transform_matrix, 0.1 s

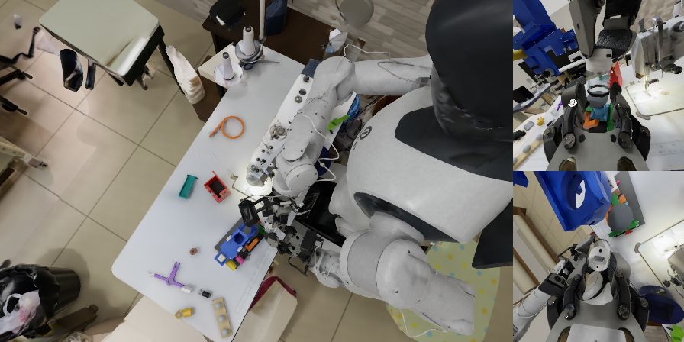R 210 253 233, -8 53 -85, 70 -58 -43, 37. L 197 275 179, 98 -5 20, 2 -93 -36, 39. Camera 237 308 1017, 12 -21 -97, -87 -50 0
right matrix: 0.712 0.697 -0.080 0.210 0.624 -0.576 0.529 0.253 0.323 -0.426 -0.845 0.233; gripper: 0.037
left matrix: -0.202 0.019 0.979 0.197 -0.355 -0.933 -0.055 0.275 0.913 -0.359 0.196 0.179; gripper: 0.039

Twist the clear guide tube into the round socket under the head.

right matrix: 0.712 0.698 -0.080 0.210 0.623 -0.576 0.529 0.253 0.323 -0.426 -0.845 0.233; gripper: 0.054
left gripper: 0.000
